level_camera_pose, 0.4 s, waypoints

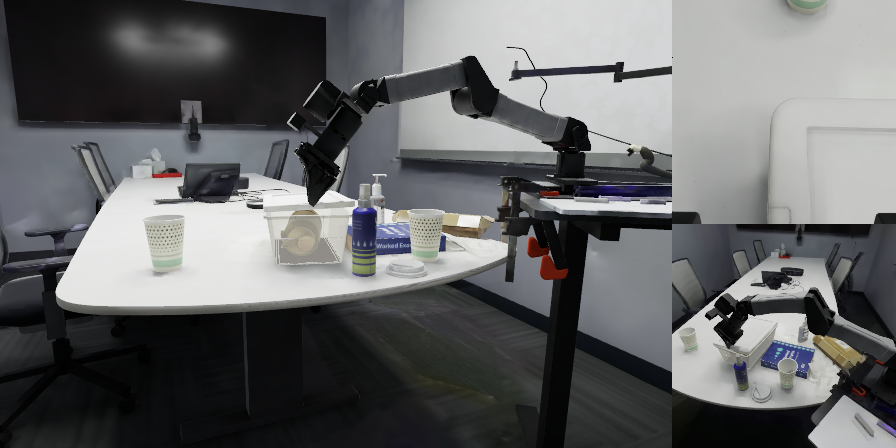R -48 115 925, -61 79 -7, -16 -4 99, 24. Camera 265, 0 18 98, 100 0 0
R488529481439579493484496599024

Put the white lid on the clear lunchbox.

R490536481444582494484496599039
